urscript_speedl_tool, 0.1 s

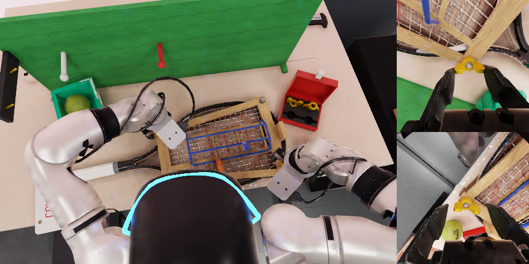R 224 622 104, -1 100 -1, -76 0 65, 71. L -106 625 210, 0 100 0, -70 0 -71, 45. Camera 692, 0 95 31, 100 0 0

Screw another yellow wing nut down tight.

speedl(in_tool([0.006, -0.003, 0.000, 0.00, -0.02, -1.96]), a=5) # right
rq_move(31) # right
speedl(in_tool([0.000, 0.000, 0.000, 0.00, 0.00, 0.00]), a=5) # left
rq_move(147) # left
